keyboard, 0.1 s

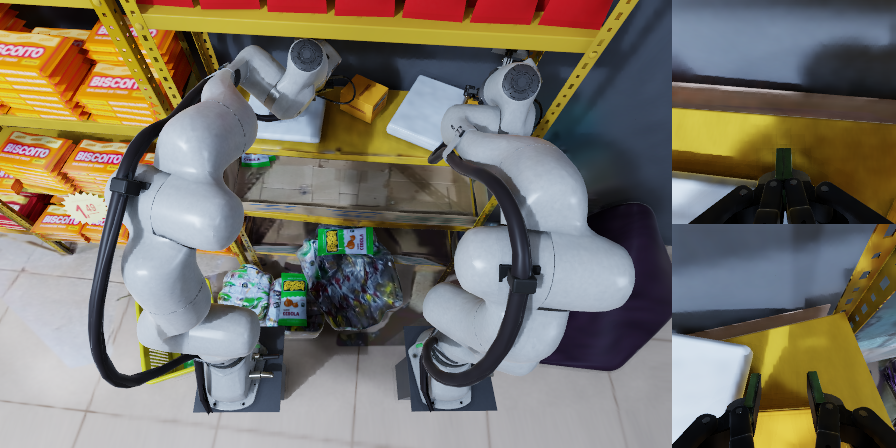R 428 724 796, 19 72 67, 96 0 -27, 44. L -64 769 872, -3 80 60, 100 0 5, 1. Camera 791, 1 88 47, 100 -1 0

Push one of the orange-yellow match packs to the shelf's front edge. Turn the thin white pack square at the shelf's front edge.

R> a4 s9 k1 q2 x1 L> d4 s10 q1 x1
